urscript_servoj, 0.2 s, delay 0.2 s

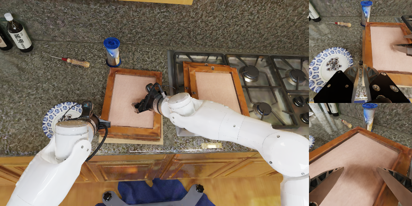R joints 22 -87 -39 -70 140 18 -17, 638 124 81, 60 39 -70, 54 -84 0, 85. L joints -7 -10 -2 -110 -127 52 44, 534 319 119, 63 -5 -78, -10 -100 -1, 10. Camera 151 199 878, 50 -14 -86, -10 -99 11
servoj([0.3825, -1.5134, -0.6822, -1.2276, 2.4383, 0.3156, -0.3043]) # right
rq_move(0) # right
servoj([-0.1262, -0.1735, -0.0331, -1.9274, -2.2090, 0.9130, 0.7602]) # left
rq_move(226) # left

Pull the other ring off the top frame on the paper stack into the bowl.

servoj([0.3886, -1.5191, -0.6805, -1.2119, 2.4456, 0.3458, -0.3023]) # right
rq_move(2) # right
servoj([0.0025, -0.1268, 0.0365, -1.6949, -1.7930, 0.7973, 0.3106]) # left
rq_move(255) # left
